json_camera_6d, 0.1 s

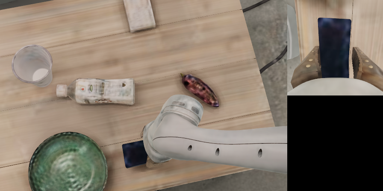R 16 141 1193, -24 29 93, -22 -95 24, 68. Camera 1242, 0 -25 -97
{"arm": {"position": [0.016, 0.141, 1.193], "rotation": [-0.946, 0.149, -0.288, -0.222, -0.945, 0.238], "gripper": 0.068}}

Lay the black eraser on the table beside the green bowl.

{"arm": {"position": [0.016, 0.148, 1.207], "rotation": [-0.944, 0.158, -0.291, -0.233, -0.941, 0.246], "gripper": 0.040}}
